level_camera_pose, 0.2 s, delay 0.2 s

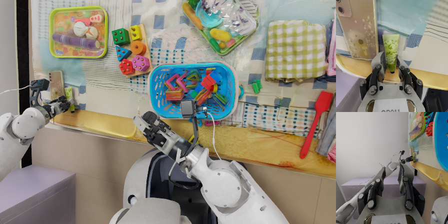R -220 453 -75, -84 2 55, -1 100 -6, 34. L -659 680 -49, -4 95 30, 99 0 15, 27. Camera 701, -30 95 -11, 95 31 0
R445613231416502555499600494034 L335670238496595530599500515027

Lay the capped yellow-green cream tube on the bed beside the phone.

L335670238496595530599500514041
